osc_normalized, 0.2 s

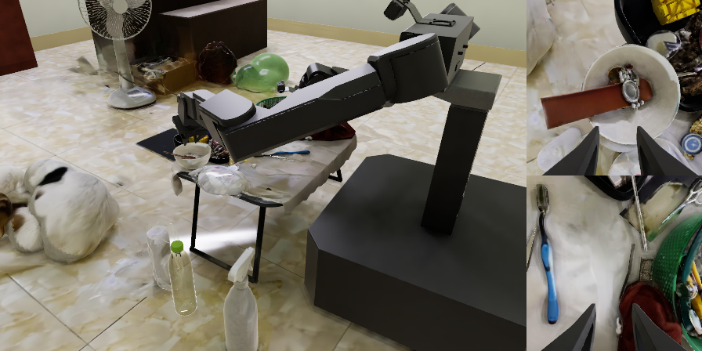R 435 -131 111, 40 9 -91, 56 -81 17, 31. L 614 214 116, 40 -22 -89, -50 -87 -1, 32. Camera -177 1059 675, 45 -73 -52, -85 -53 0

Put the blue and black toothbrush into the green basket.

[-0.014, 0.242, -0.063, 0.026, 0.203, 0.005, 0.38, -0.217, 0.199, 0.042, -0.092, -0.141, -0.048, 0.33]
